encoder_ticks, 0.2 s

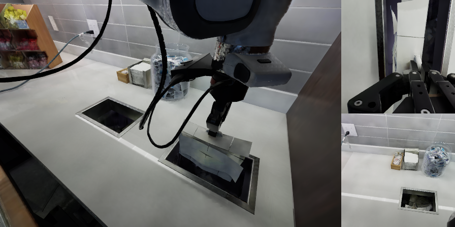R joints -49 40 4 -71 -1 110 42, 512 -529 142, -1 2 -100, 100 4 -1, 9. Camera 227 -578 403, 66 43 -61, 56 -83 2
1495,2498,2088,1235,2031,3305,2522,9

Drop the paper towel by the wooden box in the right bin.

1502,2578,2087,1236,2023,3402,2518,0
